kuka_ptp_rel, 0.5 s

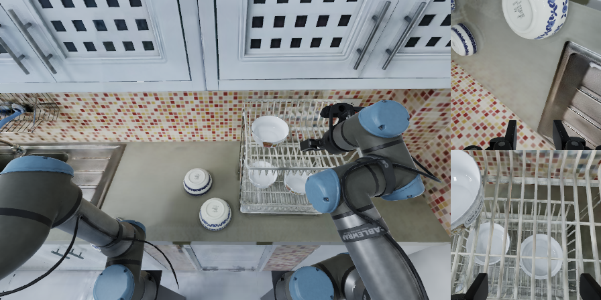R joints -72 -54 -111 -78 84 14, 374 -355 427, 49 2 -87, 3 -100 -1, 88. L joints 6 -96 -103 -113 56 -90, 241 672 231, 59 -49 -64, -9 75 -66, 39. Camera -80 -60 983, 63 2 -78, 1 -100 -2

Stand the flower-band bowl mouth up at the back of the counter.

L: PTP_REL {A1 7.00, A2 -23.21, A3 -0.88, A4 -6.39, A5 4.80, A6 13.99}
L: GRIP(39.7)
